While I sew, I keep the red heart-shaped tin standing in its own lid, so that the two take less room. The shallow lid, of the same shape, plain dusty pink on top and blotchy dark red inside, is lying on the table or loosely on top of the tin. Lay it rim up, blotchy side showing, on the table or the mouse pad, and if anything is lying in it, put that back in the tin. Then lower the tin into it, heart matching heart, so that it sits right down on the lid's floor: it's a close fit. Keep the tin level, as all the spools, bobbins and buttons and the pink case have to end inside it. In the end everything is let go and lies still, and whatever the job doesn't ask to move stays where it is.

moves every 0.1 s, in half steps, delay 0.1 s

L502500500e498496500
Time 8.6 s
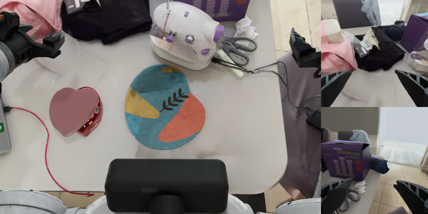C568 R575672367478529593597498524079e562695247 L425672371526559576595497469079e379655251

L508500499498504502500e493484505
L518504496497512506500e487468510
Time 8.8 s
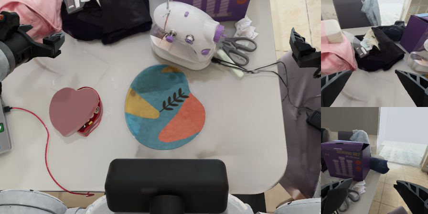C568 R575672367478529593597498524079e562695247 L426672371527560576595497468079e379654251

L525506492495516511500e482452515
L527510490492518513500e480438519
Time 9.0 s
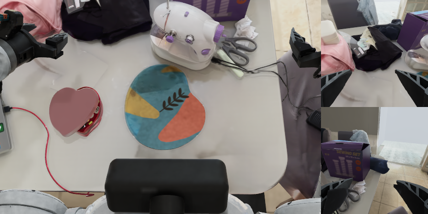C568 R575672367478529593597498524079e562695247 L429673370530562572592501461079e376647253

L532514485488522514500e479422525
L532518483486526516500e482410529
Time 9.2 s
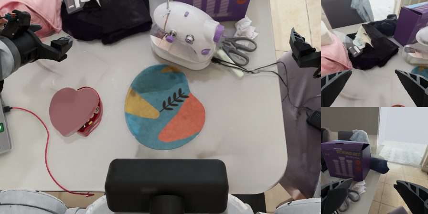C568 R575672367478529593597498524079e562695247 L432674368532566568590503456079e375641255

L531524477485528520500e488400532
L526526472483526523500e497392535
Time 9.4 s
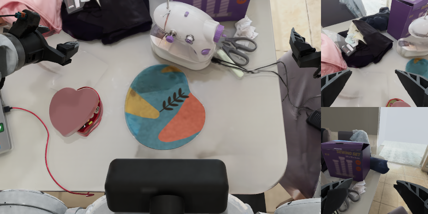C568 R575672367478529593597498524079e562695247 L435676366534571562584506446079e374631258

L523532464481528523500e507390537
L519534461479528523500e518384540
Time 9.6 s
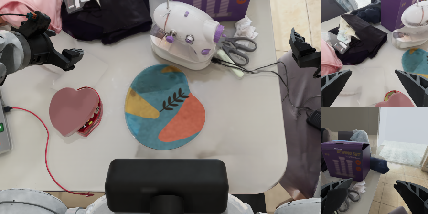C568 R575672367478529593597498524079e562695247 L439679362535578553577508437079e374620262

L506534457477526525500e530380540
L500532454475524526500e542384543
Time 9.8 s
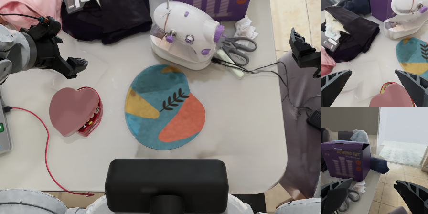C568 R575672367478529593597498524079e562695247 L440682358532584543570509429079e377608266

L491532451473522526500e554390541
L485528452473520526500e562396542
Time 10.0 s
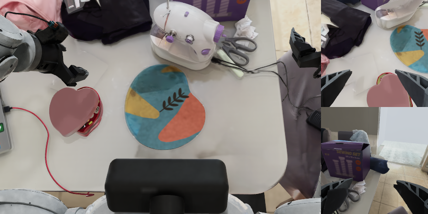C568 R575672367478529593597498524079e562695247 L440685353528590532563508423079e382596270

L479524454475516526500e570406539
L474518455477514525500e575416534
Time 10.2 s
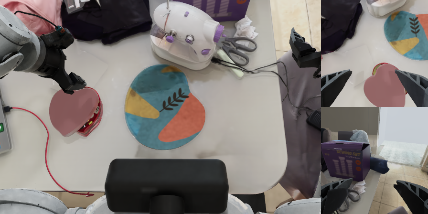C568 R575672367478529593597498524079e562695247 L438687348521595522557506418079e389586274

L472512459477512523500e577428530
L473508463479510521500e577440528
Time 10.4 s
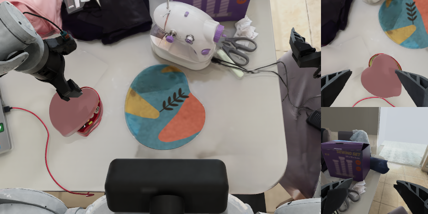C568 R575672367478529593597498524079e562695247 L436688344514598513552504415079e397579277

L473504469483510521500e572450524
L476502473486508518500e563462517
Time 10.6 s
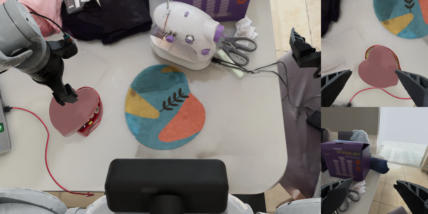C568 R575672367478529593597498524079e562695247 L433688340508599507549502413079e404573280

L481500478488504514500e552472513
L486500484491502509500e540480511
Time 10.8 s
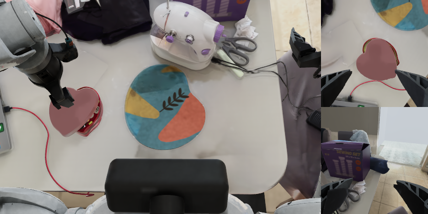C568 R575672367478529593597498524079e562695247 L432688338503600502547501412079e410570281

L491500493495502507500e523490507
L495500497e508496503
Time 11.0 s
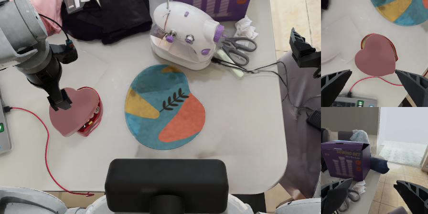C568 R575672367478529593597498524079e562695247 L431688337500600500547500412079e413569282

hold
hold
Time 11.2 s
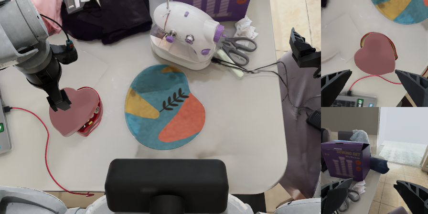C568 R575672367478529593597498524079e562695247 L430688337500600500547500411079e413569282

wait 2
L511512505501500496500
L523524509501498490500
L536532511500498486500
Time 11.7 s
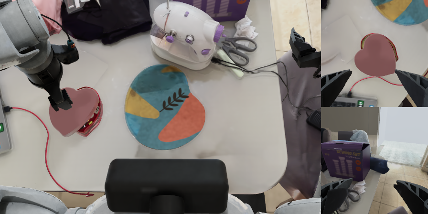C568 R575672367478529593597498524079e562695247 L433691338504600501547499412079e412571285

L540536515502498486500
L542538514502498486500
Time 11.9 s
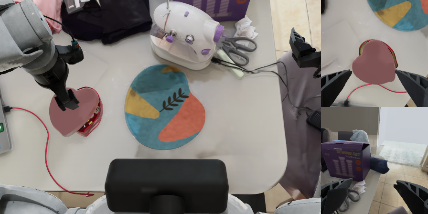C568 R575672367478529593597498524079e562695247 L437694340508600502547498412079e411573287

L540540513502500486500
L534540509500500488500
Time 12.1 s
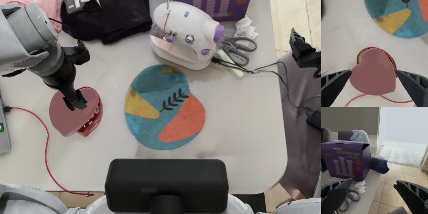C568 R575672367478529593597498524079e562695247 L441699341514599503547496412079e410576291

L525536507499498490500
L519530505501498492500
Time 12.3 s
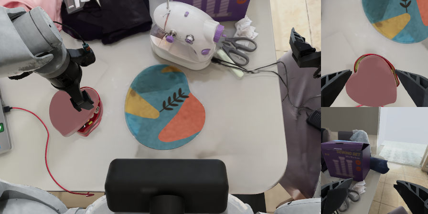C568 R575672367478529593597498524079e562695247 L443702342516599502547494412079e409578293

L511526505
L506522499
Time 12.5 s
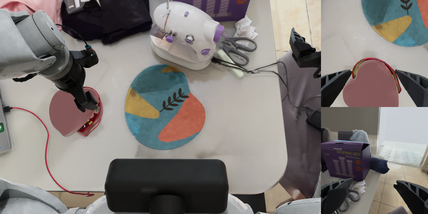C568 R575672367478529593597498524079e562695247 L444704342518598503547494412079e409580294

L504518499
L502516500
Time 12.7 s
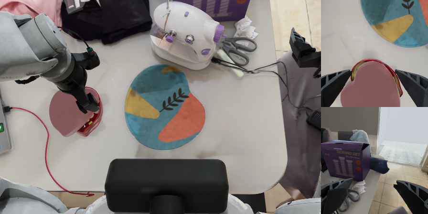C568 R575672367478529593597498524079e562695247 L445706342518598503547494412079e409581296

L502514502
L498510498
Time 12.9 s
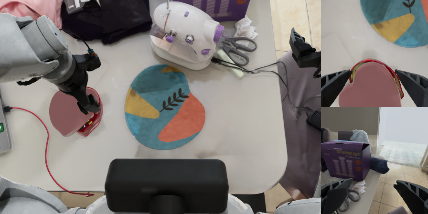C568 R575672367478529593597498524079e562695247 L445707342518598503547494412079e409582296

L491506495
L489504493
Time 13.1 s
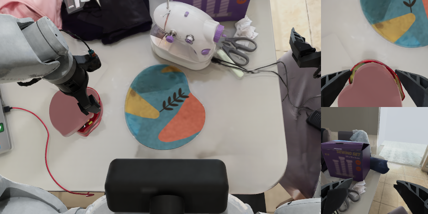C568 R575672367478529593597498524079e562695247 L444708342518598503547494412079e408582297

L495502497
hold
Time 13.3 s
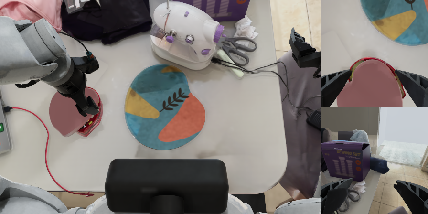C568 R575672367478529593597498524079e562695247 L443708342518598503547494412079e408582296

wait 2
L500500500500500500495
L500500500500500500495
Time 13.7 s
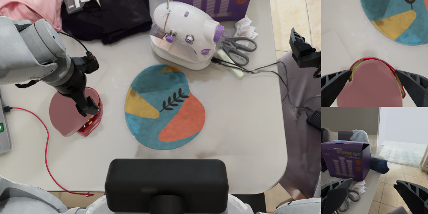C568 R575672367478529593597498524079e562695247 L443708342518598503547494412077e408582296

L500500500500500500490
L500500500500500500490
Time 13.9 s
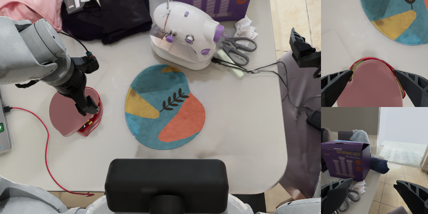C568 R575672367478529593597498524079e562695247 L443708342518598503547494412072e408582296

L500500500500500500490
L500500500500500500490
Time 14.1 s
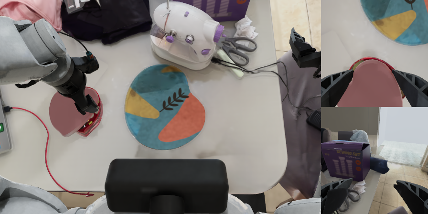C568 R575672367478529593597498524079e562695247 L443708342518598503547494412068e408582296

L500500500500500500495
L500500500500500500495
